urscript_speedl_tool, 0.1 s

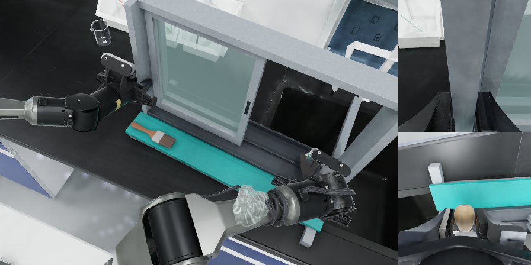R 254 679 257, 13 95 27, -85 -3 52, 26. L -122 649 567, 44 41 80, 88 0 -48, 15. Camera 817, 3 84 54, 100 -4 0

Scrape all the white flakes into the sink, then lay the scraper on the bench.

speedl(in_tool([0.003, 0.006, 0.037, 0.02, 0.04, -0.01]), a=5) # right
rq_move(255) # right
speedl(in_tool([0.000, 0.000, 0.000, 0.00, 0.00, 0.00]), a=5) # left
rq_move(255) # left
